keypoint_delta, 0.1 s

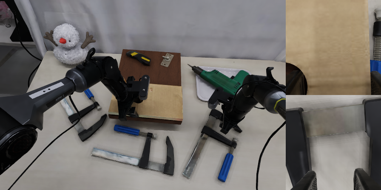R 300 601 258, -1 100 -3, 61 3 80, 29. L -23 559 294, 38 92 -7, -14 -2 -99, 53. Camera 664, 0 85 53, 100 0 0

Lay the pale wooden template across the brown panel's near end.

R500500500503500504497500497 L496504497507501549495498469
